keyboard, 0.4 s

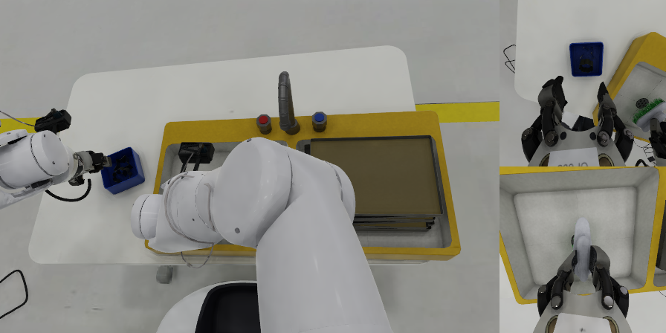R -208 784 310, 12 86 50, 99 -6 -12, 23. L -491 722 371, -13 91 39, 95 0 32, 59. Camera 867, -16 89 42, 99 17 0

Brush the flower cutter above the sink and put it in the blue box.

R> f8 w1 x23 L> a1 r25 s11
